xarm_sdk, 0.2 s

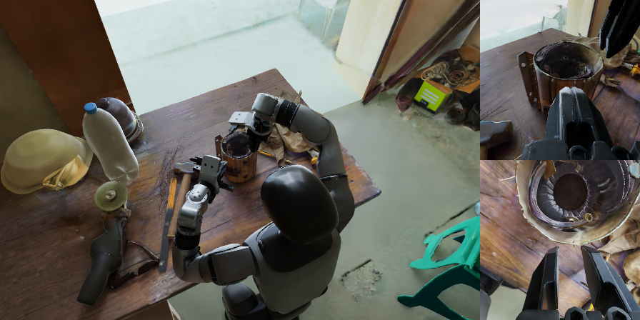R 327 -83 165, 9 12 -99, 67 -74 -3, 21. L 311 24 161, 63 -74 -26, -76 -65 2, 0. Camera -216 217 973, 52 -24 -82, -42 -91 0
right.set_servo_cartesian([326.9, -83.1, 164.5, -178.4, -8.1, 42.2])
right.set_gripper_position(218)
left.set_servo_cartesian([311.1, 24.5, 161.2, 175.1, -75.0, -44.5])
left.set_gripper_position(0)

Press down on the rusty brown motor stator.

right.set_servo_cartesian([335.6, -77.8, 172.5, -179.1, -8.3, 40.9])
right.set_gripper_position(207)
left.set_servo_cartesian([316.5, 19.6, 166.9, 177.3, -76.3, -47.0])
